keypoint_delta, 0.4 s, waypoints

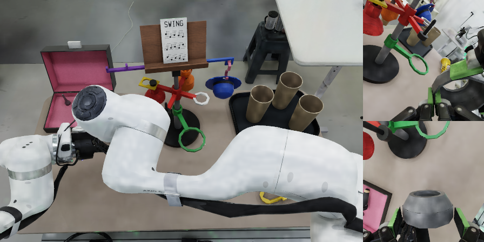R -147 713 376, 7 96 27, 39 22 -89, 87. L -165 750 401, 93 26 24, 36 -68 -64, 5. Camera 982, -1 84 54, 100 1 0

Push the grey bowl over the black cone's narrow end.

R502521505499501500498501500 L500500500498503503502496497
